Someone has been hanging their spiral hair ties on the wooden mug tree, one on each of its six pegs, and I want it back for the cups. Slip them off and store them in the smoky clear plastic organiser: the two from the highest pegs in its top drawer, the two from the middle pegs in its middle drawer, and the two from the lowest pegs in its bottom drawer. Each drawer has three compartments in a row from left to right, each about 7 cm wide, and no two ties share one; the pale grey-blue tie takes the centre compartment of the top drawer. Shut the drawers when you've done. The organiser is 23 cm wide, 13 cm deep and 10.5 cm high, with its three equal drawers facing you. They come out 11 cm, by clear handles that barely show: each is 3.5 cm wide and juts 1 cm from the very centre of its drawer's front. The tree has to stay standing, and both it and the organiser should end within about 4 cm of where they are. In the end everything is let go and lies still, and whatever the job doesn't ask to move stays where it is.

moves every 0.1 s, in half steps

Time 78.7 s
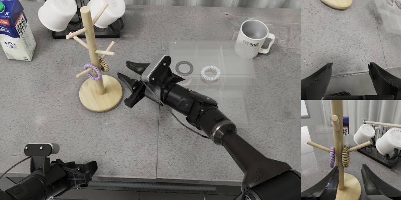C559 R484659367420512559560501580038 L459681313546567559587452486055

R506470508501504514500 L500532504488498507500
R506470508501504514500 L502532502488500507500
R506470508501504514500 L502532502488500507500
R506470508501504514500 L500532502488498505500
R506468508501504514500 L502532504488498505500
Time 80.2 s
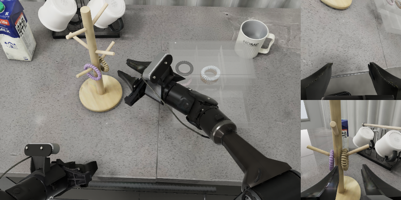C559 R484657368421509560561503580038 L459681312546567558587452486055

R504484504500502506500 L502532502488498505500
R504486504500502506500 L502532502488498505500
R504488502 L500532504488498505500
R502492500 L500532504488498505500
R502494500 L502532502488498505500
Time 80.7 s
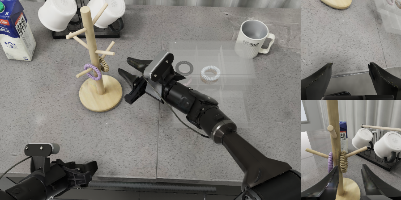C559 R484656368421508561561504579038 L459681312546567558587452486055

R502494498 L502532502488498505500
R502494498 L500532504488498507500
R500494498 L500532504488498507500
R500494498 L500532504488498507500
R500494498 L502532502488498505500
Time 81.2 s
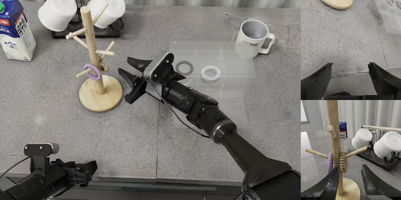C559 R484656369421508561561504579038 L459681313546567559587452487055

R500494498 L502532502488500505500
R500494498 L502532502488500507500
R500494498 L502532502488500507500
R500494498 L502532502488498505500
R500494498 L500532504488498505500
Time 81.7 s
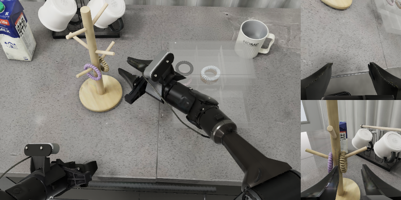C559 R484656369421508561562504579038 L459681313546567559587452486055

R482498499504496502500 L500532504488498507500
R462504500506496504500 L500532504488500507500
R444512507508494504500 L502532502488498505500
R437524513508494502500 L502532502488498505500
R443524515506492500500 L502532502488498505500
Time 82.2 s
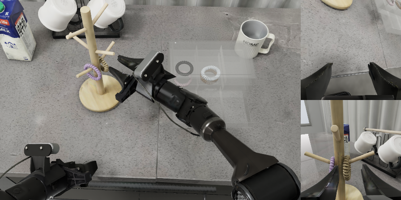C559 R477658371420504560560502580038 L459681313546567559587452487055

R453520517506494500500 L500532502488500507500
R466512510506494500500 L502532502488500507500
R474506503506496500500 L502532502488500507500
R482500497504496500492 L502532502488498505500
R486496495504496500492 L500532502488498507500
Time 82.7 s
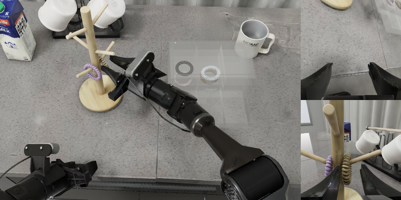C559 R473661374419503559559501581033 L459681313546567559587452487055

R490494493502496500472 L500532502488500507500
R490496493502496500476 L502532502488500507500
R491498490502496500488 L502532502488500505500
R491498490 L502532502488498505500
R498484496500498498500 L502532502488498505500
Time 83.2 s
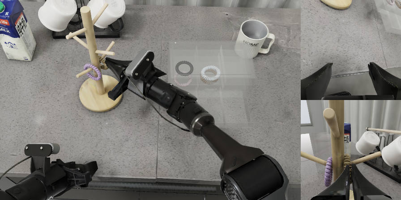C559 R473660374419502558558500581004 L459681313546567559587452486055

R504470504 L502532502488498505500
R519470519500500498500 L500532504488498507500
R534474534500504496500 L500532504488500507500
R545472548498506496500 L502532502488500507500
R547474554498506496500 L502532502488500505500
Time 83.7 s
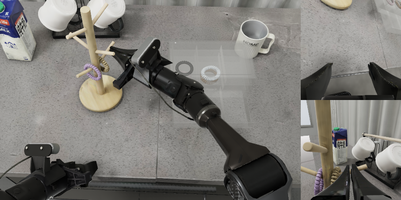C559 R477653379419501558558500581004 L459681313546567559587452486055

R551474557496504496500 L502532502488498505500
R553474561496506496500 L502532502488498505500
R551482545501518486500 L500532502488498505500
R545492526509530475500 L500532504488498507500
R549508509514540459500 L500532504488498507500
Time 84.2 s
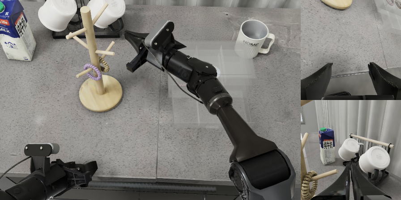C559 R486650388424505564564494576004 L459681313546567559587452486055

R554514497517544449500 L500532502488498505500
R559518483515544443500 L502532502488500505500
R561524475513542437500 L502532502488500505500
R566526466508538433500 L502532502488500507500
R572528462506534430500 L500532504488498507500
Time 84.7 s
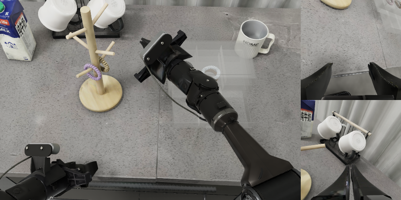C559 R497653383447523581571461558004 L459681312546567558587452486055

R580526460508534429500 L500532504488498507500
R561518473507526448500 L500532504488498505500
R540510490504518468500 L500532504488498505500
R526506501497508478500 L502532502488498505500
R545512490494514462500 L502532502488498505500
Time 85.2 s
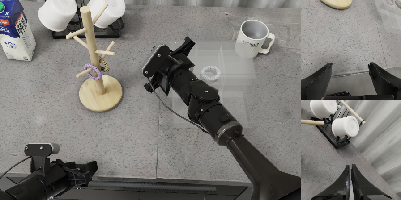C559 R504654379460530587565443550004 L459681312546567558587452486055

R573514474489518441500 L500532504488498507500
R598518459484520419500 L500532504488498507500
R613518444475518407500 L500532504488498507500
R613514438469512406500 L502532502488498505500
R603508446469506416500 L502532502488500505500
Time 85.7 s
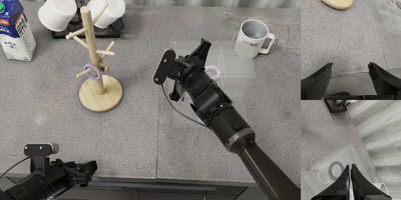C559 R521655371488552584542426552004 L459681313546567559587452487055

R598508457470504424500 L502532502488500505500
R586516469472502431500 L502532502488500507500
R581524480473502437500 L502532502488498507500
R565528488475500447500 L500532504488498507500
R554530497477500451500 L500532504488498505500
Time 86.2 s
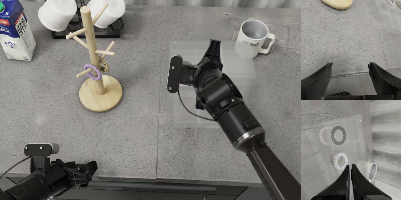C559 R533654364506566574516426565004 L459681313546567559587452487055

R540532502484500463500 L502532502488500505500
R532530504488502473500 L502532502488500505500
R526522507493504478500 L502532504488498505500
R526520507495504480500 L500532504488498507500
R526520507495504480500 L500532504488498505500
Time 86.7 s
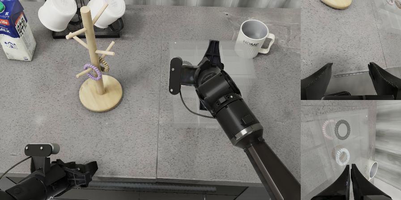C559 R535656364509569572511428568004 L459681312546567558587452486055

R524520507495504480500 L500532504488498507500
R524520507495504480500 L500532504488498507500
R526518507495504482500 L500532504488498505500
R524518505497502482500 L500532504488498505500
R524518505497502482500 L502532502488498505500
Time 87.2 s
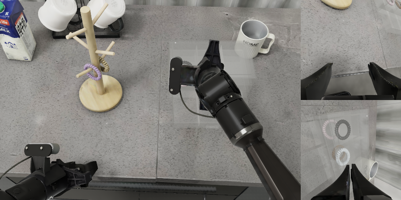C559 R535656364509569571511428568004 L459681312546567558587452486055

R524518505497502482500 L502532502488498505500
R524518507497502480500 L500532502488498507500
R524518507497502482500 L500532504488498507500
R524518505497502482500 L500532504488500507500
R524516507497504482500 L502532502488500507500
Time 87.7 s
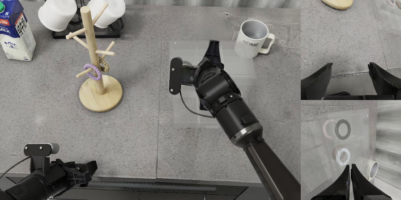C559 R535656364509569571511428569004 L459681313546567559587452487055

R524518507497504482500 L502532502488500505500
R524516505497502482500 L502532502488498505500
R524516505497502482500 L502532502488498505500
R524518507497502480500 L502532502488498505500
R524518507497502482500 L500532504488498507500
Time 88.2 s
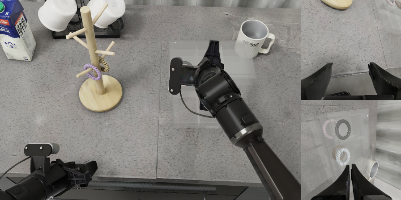C559 R535656364509569571511428569004 L459681313546567559587452487055

R524516505497504482500 L500532504488500507500
R498518504504502496500 L502532502488500507500
R470520502511500511500 L502532502488500507500
R442522503518496529500 L502532502488498505500
R424518502522494541500 L500530504488498505500
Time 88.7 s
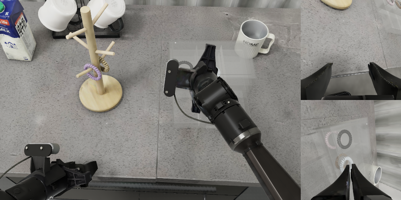C559 R529658364500566575521427565004 L459681313546567559587452486055

R410518501523492551506 L500530504488498505500
R404518497521490555506 L500532504488498507500
R402516495517488559509 L502532502488498505500
R403514493513484561506 L502532502488500507500
R409516493509482560509 L500532504488498505500
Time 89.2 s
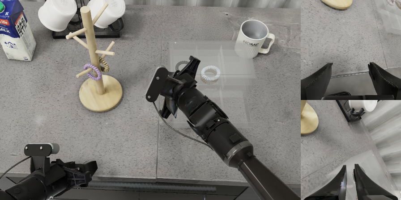C559 R510661363470550581550436558015 L459681313546567559587452486055

R411518491503480560507 L500532504488498507500
R428512494505486552509 L502532502488498505500
R444514497502486538506 L502532502488500505500
R462516496495484520500 L502532502488500505500
R452514493492476529500 L502530502488500507500
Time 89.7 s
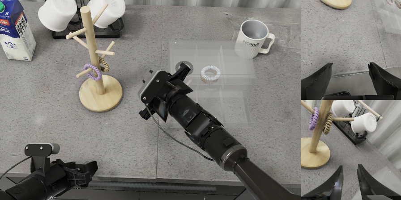C559 R499660362451535580566455560024 L459681312546567558587452486055

R441510491488470541506 L500532502488498507500
R435510489483466551506 L500532504488498507500
R439504491483466551509 L500532504488498505500
R446500495481468549507 L502532502488498505500
R454500499482470543500 L502532502488498505500
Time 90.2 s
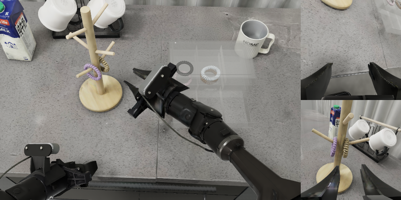C559 R487658361427519565563485576036 L459681313546567559587452487055

R462502500484472537500 L502532502488498505500
R470508502485478527500 L502532502488500507500
R476510503485480523500 L502532502488500507500
R484512503491488513500 L502532502488500507500
R490512503494492506500 L502532502488500507500
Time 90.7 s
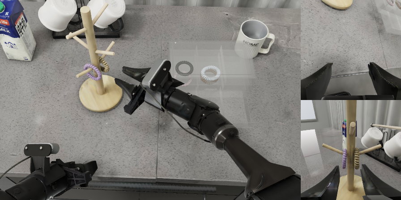C559 R482657361416508554555503584036 L459681313546567559587452487055

R496514500 L502532502488500505500
R498514502 L502532502488500505500
R498514502 L502532502488498507500
R498516502 L500532504488498507500
R500514502 L500532504488498505500
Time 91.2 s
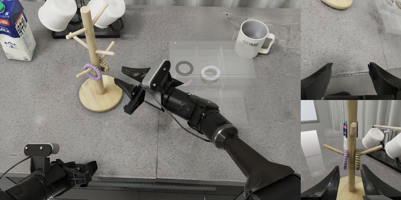C559 R482657361416507553554503584036 L459681313546567559587452486055

R498514502 L500532504488498505500
R498514502 L502532502488500505500
R498514502 L500532504488498505500
R498514502 L500532504488498505500
R498516502 L500532504488498505500
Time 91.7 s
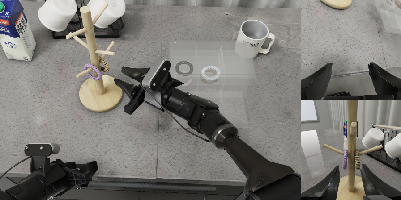C559 R482657361416508553554503584036 L459681312546567558587452486055

R500512502 L502532502488498507500
R500508500 L502532502488498507500
R500506500 L500532504488498505500
R500504500 L500532504488500507500
R500504500 L502532502488500505500
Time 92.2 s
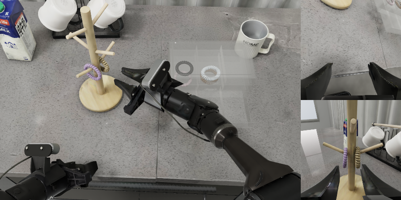C559 R482658362416508553554503584036 L459681312546567558587452486055

R500504500 L502532502488498505500
R500504500 L500532504488498505500
R500504500 L500532504488498505500
R500504500 L500532504488498507500
L500532502488498507500
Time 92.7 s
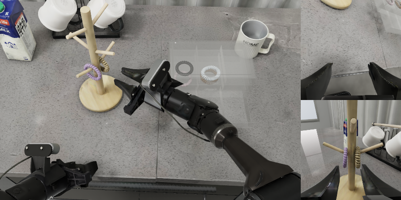C559 R482658362416509553553503584036 L459681312546567559587452486055

L500532502488498507500
L500532504488498505500
L502532502488500505500
L502532502488500505500
L502532502488500505500
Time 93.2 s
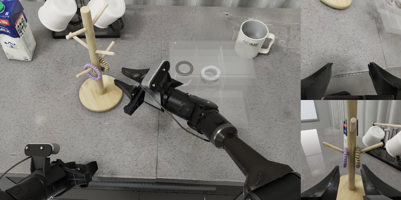C559 R482658362416509553553504584036 L459681312546567558587452486055

L502532502488498505500
L500532504488498505500
L500532504488498507500
R489504521500504498500 L500532504488498507500
R478506541502506498500 L500532502488498505500
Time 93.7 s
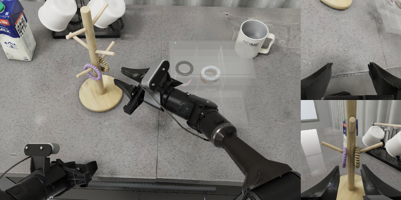C559 R481659363416509553554503584036 L459681313546567559587452486055

R463510556504508496500 L500532504488498505500
R451510557504510494500 L502532502488498505500
R448508547504510496500 L502532502488498505500
R452502537506508496500 L502532502488498505500
R465496524506506498500 L500532504488498507500
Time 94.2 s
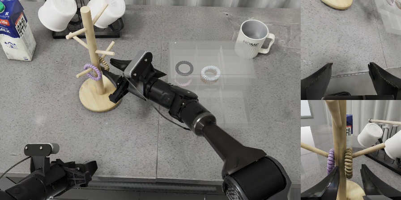C559 R472664373418511557557501582036 L459681313546567559587452487055

R477490515504506498500 L502532502488498507500
R488484507504504498494 L502532502488500507500
R492480500504504500494 L502532502488500505500
R496480498504502500473 L502532502488500505500
R496480496504502500475 L502532502488500505500
